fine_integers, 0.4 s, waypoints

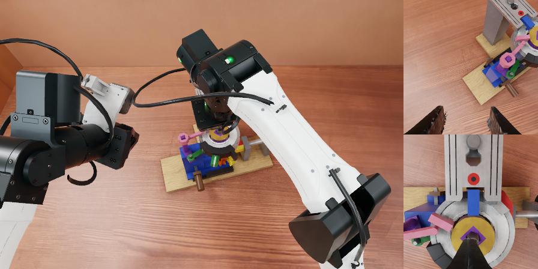R 386 25 233, 28 8 -96, 28 -96 0, 0. L 299 194 315, 59 -20 -79, -34 -94 -2, 36. Camera 54 8 754, 49 8 -87, 5 -100 -6
38567,2456,23309,-30384,-4358,-4528,0,29883,19383,31487,28371,-5134,9901,3590

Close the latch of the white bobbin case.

39323,2390,24234,-30273,-4011,-5215,0,29873,19364,31478,28385,-5138,9891,3700
